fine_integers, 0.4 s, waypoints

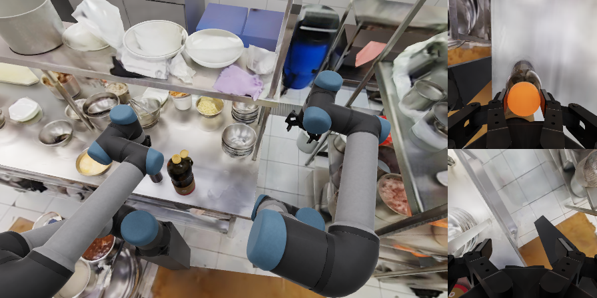R 332 -309 315, 2 0 -100, -66 -75 -1, 85. L 291 333 211, 1 0 -100, 98 -19 0, 41. Camera -192 32 1047, 53 -3 -85, -3 -100 2
33247,-30854,31520,-29302,11083,-206,8497,29078,33318,21066,24183,20043,103,4082

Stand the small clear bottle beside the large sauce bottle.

33248,-30854,31523,-29302,11082,-207,8499,29019,33290,20838,24194,20049,56,8082
